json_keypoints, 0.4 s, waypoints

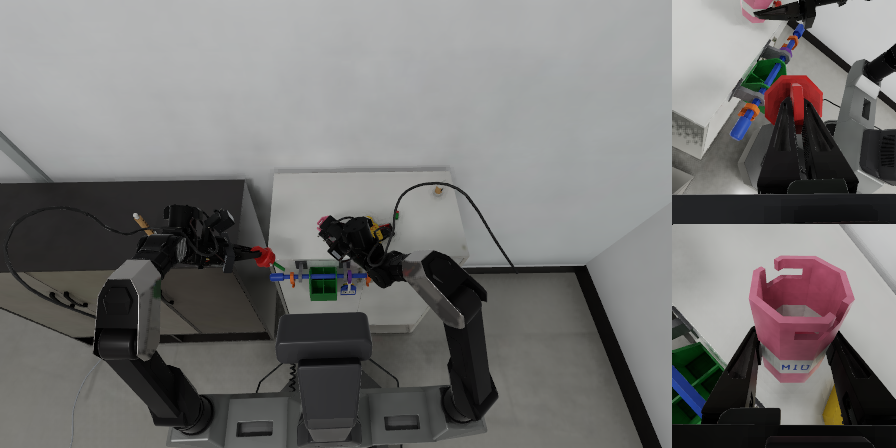R 419 -24 89, 73 46 -52, 66 -67 34, 48. L 320 165 167, 16 -87 -46, -82 -38 42, 6. Camera -81 -7 958, 52 -3 -86, -4 -100 1
{"right": {"points": [331.9, -78.5, 150.5, 396.4, -1.0, 77.2, 441.4, -46.5, 100.2]}, "left": {"points": [300.4, 269.8, 222.1, 309.4, 160.2, 172.4, 330.8, 170.0, 161.4]}}

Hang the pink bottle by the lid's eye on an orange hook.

{"right": {"points": [325.8, -81.4, 184.5, 385.3, -24.8, 96.2, 404.4, -32.7, 107.1]}, "left": {"points": [275.7, 255.8, 225.4, 286.5, 145.6, 178.1, 306.1, 149.6, 177.3]}}
